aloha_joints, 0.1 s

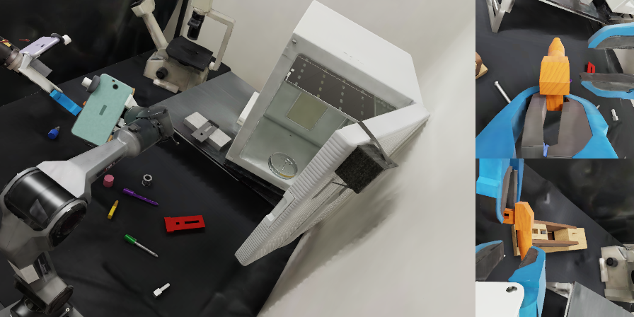R joints 5 85 -77 53 68 5, 372 -46 236, 36 74 -57, 70 19 68, 34. L joints -15 76 -69 -38 48 142, 341 7 208, 53 -65 -54, -33 -75 58, 15. Camera -174 -509 867, 74 13 -66, 47 -80 37
[-0.263, 1.330, -1.212, -0.661, 0.830, 2.474, 0.10, 0.086, 1.481, -1.346, 0.919, 1.178, 0.080, 0.23]

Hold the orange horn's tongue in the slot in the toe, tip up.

[-0.263, 1.330, -1.212, -0.661, 0.830, 2.474, 0.00, 0.088, 1.481, -1.351, 0.913, 1.181, 0.089, 0.24]
